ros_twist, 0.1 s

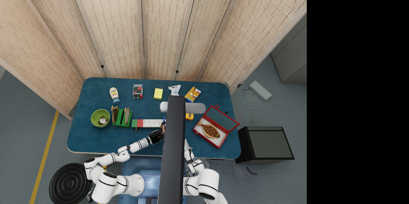R 342 -50 218, 5 96 -29, 88 9 46, 64, tips -32 62 139, -36 140 137, -30 80 72, -46 84 67, -64 89 60. L 347 -47 208, 53 -38 76, 45 -62 -63, 51, tips 35 68 137, 39 134 135, 32 81 72, 49 85 65, 66 90 57. Camera 4 31 1297, 45 -1 -89, 2 -100 2

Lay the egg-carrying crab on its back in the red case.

right_twist: {linear: {x: -0.004, y: 0.008, z: 0.014}, angular: {x: 0.01, y: -0.03, z: 0.02}}
right_gripper: {position: 0.037}
right_thumb: {thumb_x: 0.000, thumb_y: 0.000, thumb_z: 0.000}
right_index: {index_x: 0.000, index_y: 0.000, index_z: 0.000}
right_middle: {middle_x: 0.000, middle_y: 0.000, middle_z: 0.000}
right_ring: {ring_x: 0.000, ring_y: 0.000, ring_z: 0.000}
right_little: {little_x: 0.000, little_y: 0.000, little_z: 0.000}
left_twist: {linear: {x: 0.001, y: 0.000, z: -0.004}, angular: {x: 0.00, y: 0.00, z: 0.00}}
left_gripper: {position: 0.060}
left_thumb: {thumb_x: 0.000, thumb_y: 0.000, thumb_z: 0.000}
left_index: {index_x: 0.000, index_y: 0.000, index_z: 0.000}
left_middle: {middle_x: 0.000, middle_y: 0.000, middle_z: 0.000}
left_ring: {ring_x: 0.000, ring_y: 0.000, ring_z: 0.000}
left_little: {little_x: 0.000, little_y: 0.000, little_z: 0.000}
